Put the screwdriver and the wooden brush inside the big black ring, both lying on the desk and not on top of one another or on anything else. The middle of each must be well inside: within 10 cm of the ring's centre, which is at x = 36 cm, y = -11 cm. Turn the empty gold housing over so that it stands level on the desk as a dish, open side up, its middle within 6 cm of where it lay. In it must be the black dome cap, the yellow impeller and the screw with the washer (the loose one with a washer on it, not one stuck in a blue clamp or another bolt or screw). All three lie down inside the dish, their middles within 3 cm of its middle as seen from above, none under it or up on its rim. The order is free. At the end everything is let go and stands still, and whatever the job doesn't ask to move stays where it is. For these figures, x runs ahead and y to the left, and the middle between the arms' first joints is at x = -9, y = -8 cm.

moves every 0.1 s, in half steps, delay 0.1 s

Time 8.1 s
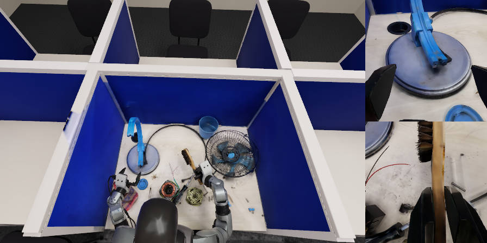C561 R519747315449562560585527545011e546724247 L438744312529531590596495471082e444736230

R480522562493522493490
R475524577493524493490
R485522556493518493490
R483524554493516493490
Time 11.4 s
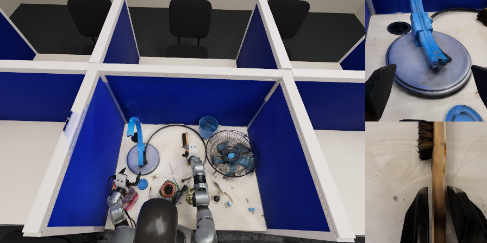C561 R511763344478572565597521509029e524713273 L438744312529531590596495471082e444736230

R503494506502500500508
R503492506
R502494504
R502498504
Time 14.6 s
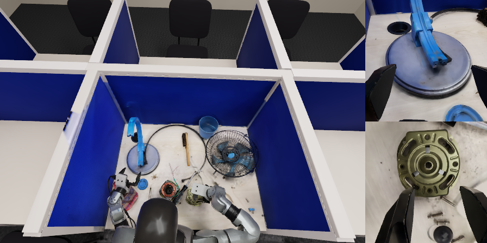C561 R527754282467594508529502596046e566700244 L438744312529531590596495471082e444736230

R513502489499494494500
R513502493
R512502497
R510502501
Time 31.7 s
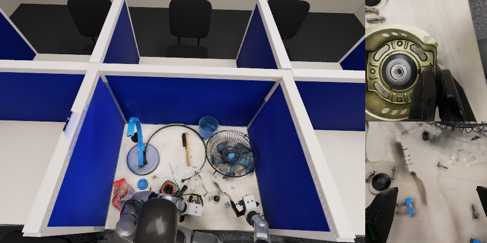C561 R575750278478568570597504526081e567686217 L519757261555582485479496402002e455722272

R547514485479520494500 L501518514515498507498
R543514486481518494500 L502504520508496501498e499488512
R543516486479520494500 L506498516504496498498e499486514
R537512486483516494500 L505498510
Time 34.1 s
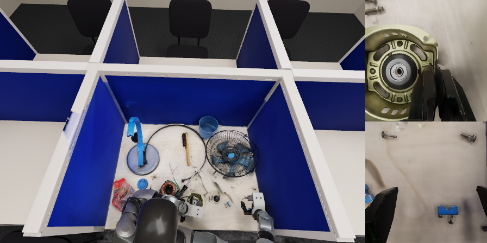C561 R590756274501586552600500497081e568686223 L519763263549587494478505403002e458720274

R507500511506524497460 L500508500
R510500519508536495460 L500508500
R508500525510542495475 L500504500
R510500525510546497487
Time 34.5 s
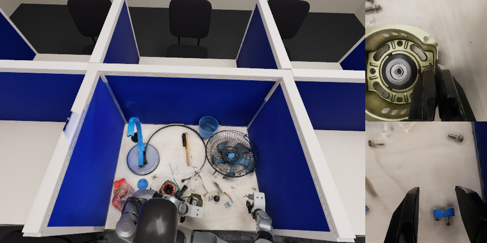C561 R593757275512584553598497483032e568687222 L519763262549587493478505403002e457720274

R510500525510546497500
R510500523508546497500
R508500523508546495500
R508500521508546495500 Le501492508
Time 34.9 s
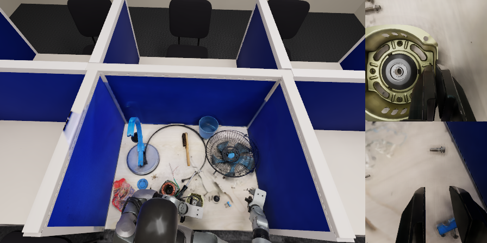C561 R596757279530580551589495456024e568691222 L519763262549587493478505403002e457720274

R508502521508546495500 Le501490508
R508504519508546495500e489554511
R510502519508544495500e487558515 L500502496
R514498519505544493500
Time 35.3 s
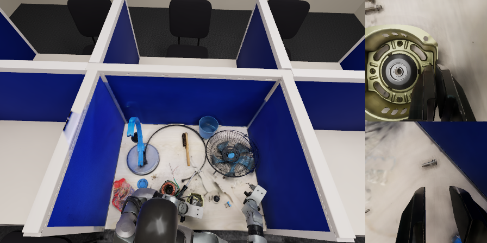C561 R597758283546577544573496432024e566699225 L519764263549587494478505403002e457719275

R518494520505544491500
R516496521507546491500
R514498519507544493500
R509498513506528495500
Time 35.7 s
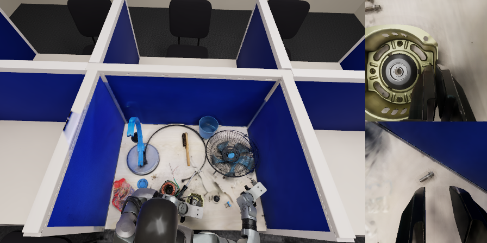C561 R600758287560573532551496414024e564708229 L519764262549587493478505403002e457719275

R507496511503524494500
R507496513503522494500e484526526
R506494520505526493500e481528534
R509490513505518493500
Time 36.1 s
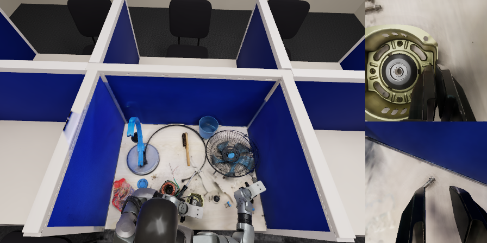C561 R601759288566572523536497407024e561712234 L519764263549587493478505403002e457719275

R511486513505518491500
R508490517507520493500
R504490520507520493500
R503492514504510496500
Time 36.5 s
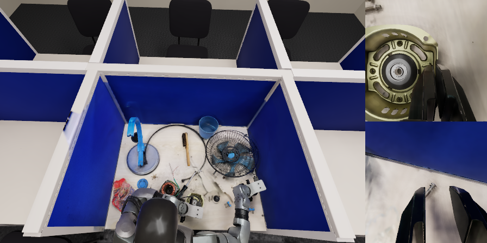C561 R602759290570570515523499403024e559715239 L519764263549587493478505403002e457719275

R499492510
R497492512
R495490515
R495490515
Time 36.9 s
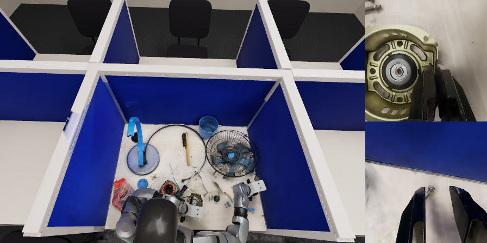C561 R603759289571569512519499402024e558715240 L519764263549587494478505403002e457719275

R497490512
R499492510
R501494506
hold
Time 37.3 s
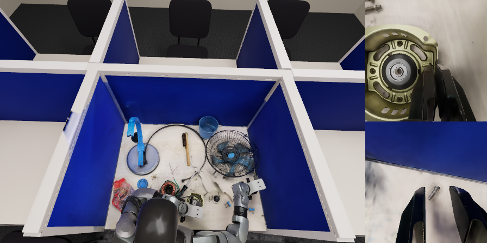C561 R602758291571569514520499402024e558715241 L519764263549587494478505403002e457719275

hold
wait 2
R504516500500502498500 L500502500
R508528501500506498500 L500504500
R512534499500508500500 L500506500
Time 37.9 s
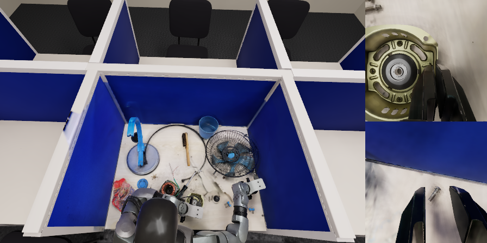C561 R603759291572568514520499402024e558715241 L519764263549587493478505403002e457719275

R508530497498506500500 L500506500
R503526494
R500524496
R498524498 L498504500
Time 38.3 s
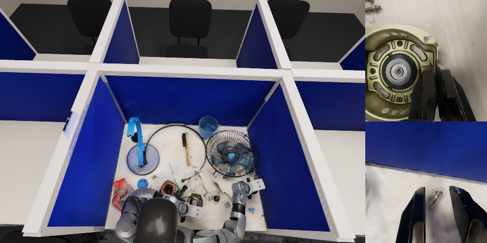C561 R604763291573567511517499401024e556716244 L519764262550586493478505403002e457719275

R496522498 L498504500
R496522498 L496504500
R496522498 L496504498
R496518498 L496502498
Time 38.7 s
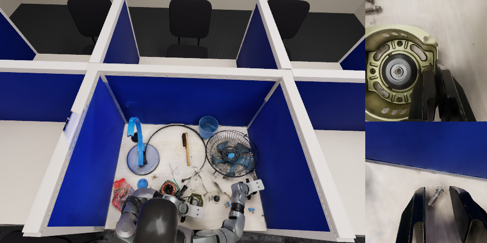C561 R604766291573567511516499401024e555717245 L520764263550586493478505403002e457719275

R496512498 L496502498
R496510498
R496510498
R494510499
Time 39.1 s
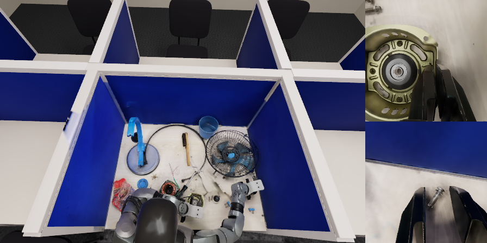C561 R605766291573567511516499401024e555717246 L520764263550586493478505403002e457719275

R494510499
R494508499
R494508499
R494508499
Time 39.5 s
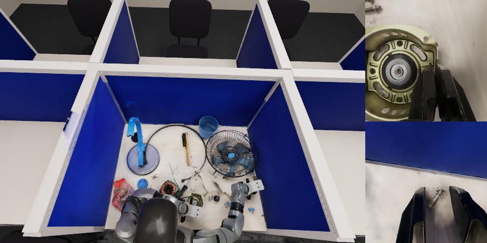C561 R605766291574567511516499401024e555717246 L519764263550586494478505403002e457719275

R494508499
R494508499498498504477 L500502500498500500522
R496506498498498504477 L500502500498500500522
R498506496498500502489 L508496501500500496515
R497506494498500502492 L508494503
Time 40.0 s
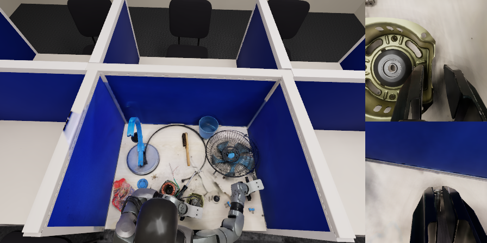C561 R605766292573567513517500402008e555717246 L518765262548587492477504403022e457719275

R497506494498502502492 L506494503
R497506494498502502492 L504496504
R497506494 L504496502
R491492491498490502492 L502468502
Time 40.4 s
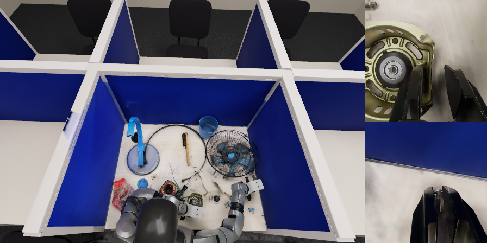C561 R605766292573567513517499402008e555717246 L519765262549587492478504403022e457719275

R487478485496478502492 L500438502
R487476491496480502492 L502442496
R482470500500478502492 L487450513496506500500
R484460504502476500492 L473454535496510502500
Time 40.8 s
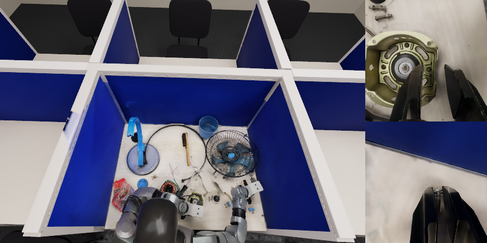C561 R602766289570570517529495404008e557717239 L519757264550587494478506403022e458716277

R486454497502474500492 L468450543494512503500e462424546
R476458504504472500492 L470454543490514501500e455424538
R472462505504472500492 L466462543488514501500
R468464505504470500492 L464466548490516501500
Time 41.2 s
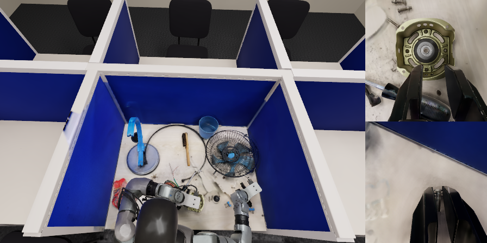C561 R597763286565572526544492411008e560714232 L513749273547588489472503404022e452705284

R467464507506470499492 L465466556494516501500
R465468507506470499492 L464466562496514500500
R463470508504470500492 L464466562496514500500
R462470506504470498492 L460470562496514500500
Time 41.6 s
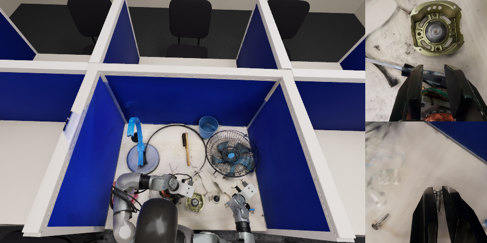C561 R590761285557573537561492421008e562710225 L506743282545587481463499407022e444695286

R460472506504470498492 L454476565496514500500
R460472506504472498492 L450478565498514500500
R462472506504470498492 L442486564500512500500
R464474503504470498492 L437494558500512500500
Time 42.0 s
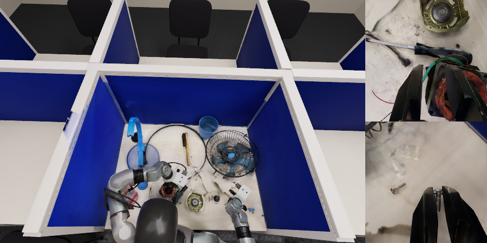C561 R581759284548575545574493433008e563707221 L498739292542587474455495411022e439690285

R464474505504470498492e502484480 L435500556500512500500
R462474506504470498492e500486484 L432510549502512502500
R462474504504470496492 L428518545504510502500
R464476501502470496492 L425524539504508500500
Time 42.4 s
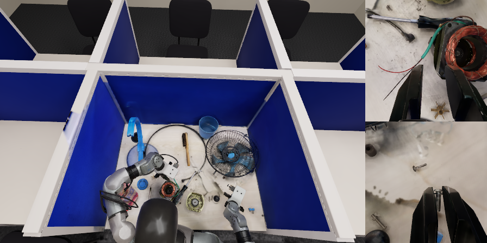C561 R573758283537577552585493448008e563704218 L487741301540587471448495414022e434691283

R464478503502468496492 L427530533504508500500
R462480502502468498492 L428534527506506499500
R462480500502470498492 L428536523506506499500
R454480500502466498492 L428540521506504499500
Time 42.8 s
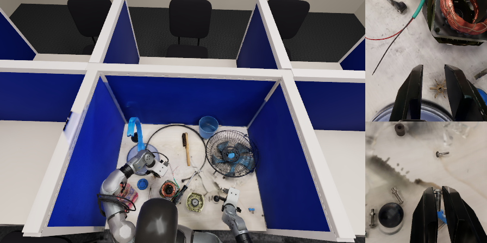C561 R565757281526578556594493466008e564701216 L475747305539587470444496417022e431695281

R448480499500460498492 L427542519506504499500
R462484502502470498492 L447528515
R458488498500468498492 L471510513
R449488495500462500492 L493498509
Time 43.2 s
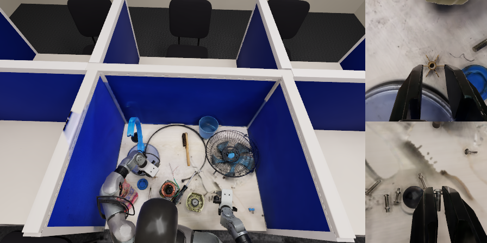C561 R556755280514579559599494486008e565697216 L464754307537588471442498419022e429698279

R437492488496454500492 L494498505
R435492488496454500492 L496496504
R433494488496454500492 L496496504
R432494486496452500492 L496496504
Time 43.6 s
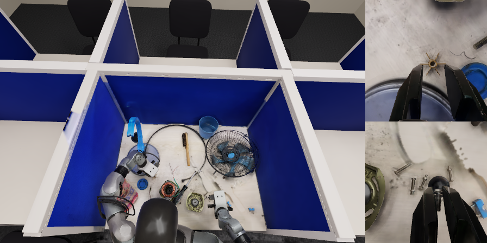C561 R546755278498582558599495511008e566694217 L464754307537588471441498419022e430699280

R432496486494452503493 L496496504
R434496484494454503492 L498498504
R455498490496470500492
R461498488496474500492
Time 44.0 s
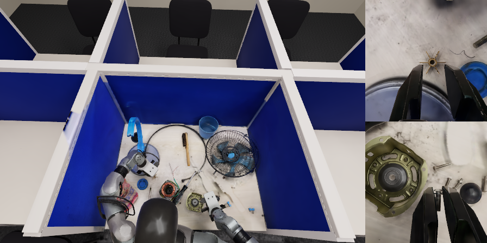C561 R535754275481584552593497538008e567693221 L463754307537588471442498419022e430698280

R463498489498474500492 Le500488504
R463498489498474500492 Le502488504
R471498491498478500492
R477498492498482500492 L498504496
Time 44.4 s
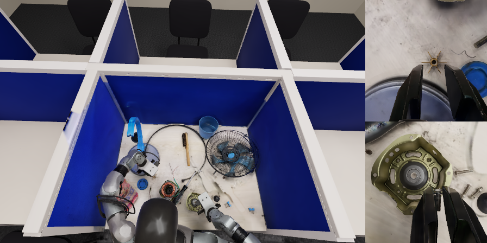C561 R529754274474584547587499550008e568694224 L464753308538588471442499419022e430697280

R481498494498486500492
R482498496500488500492
R484498496500488502492
R482498496500488502492
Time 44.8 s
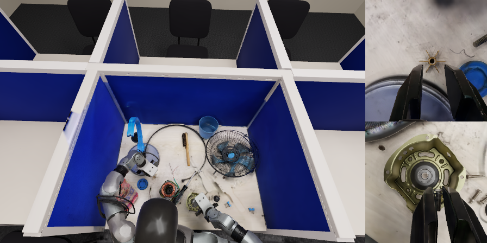C561 R525755273470586542581500558008e568695227 L463754307537588471443498418022e430697280

R482496498500488502492
R486496499500492500493
R492496499
R494496501e503490506
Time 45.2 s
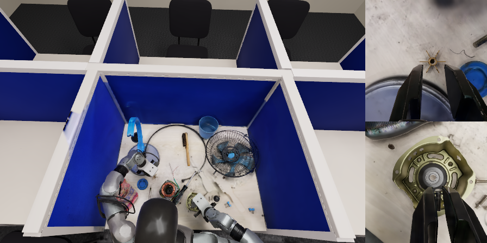C561 R523755272467586539578501563008e568696228 L463754307537588471442498418022e430697280

R496496500
R494496501
R496496502
R498496502
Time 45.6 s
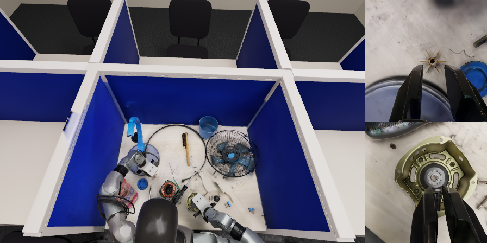C561 R523755272467586539577501563008e568695229 L463754308537588471442498418022e430697280

R498496502
hold
hold
hold
